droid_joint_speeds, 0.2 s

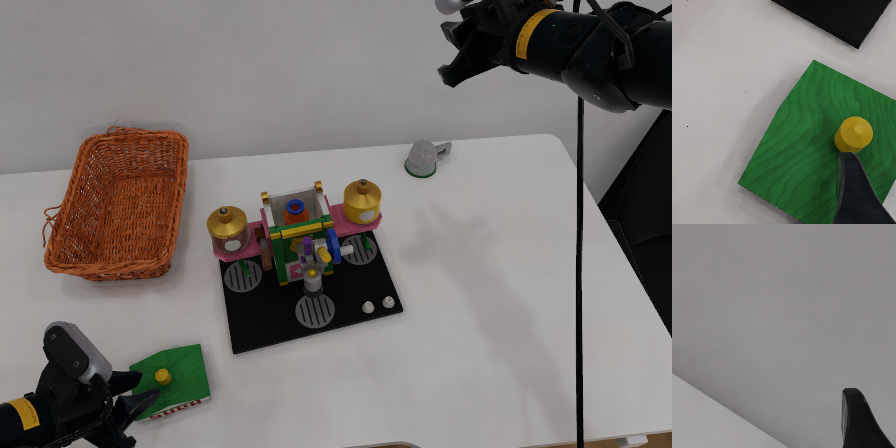R joints 9 96 -66 -45 -9 14, 511 -206 391, 89 25 -37, 40 -81 42, 20. L joints 14 128 -13 47 -60 20, 236 220 84, 48 -52 -71, -73 -69 0, 29. Camera 8 -5 695, 60 -7 -80, -11 -99 0

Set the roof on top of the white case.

[0.00, 0.00, 0.00, 0.00, 0.00, 0.00, 0.80, -0.22, 0.21, -0.16, -0.16, -0.07, -0.06, 0.65]
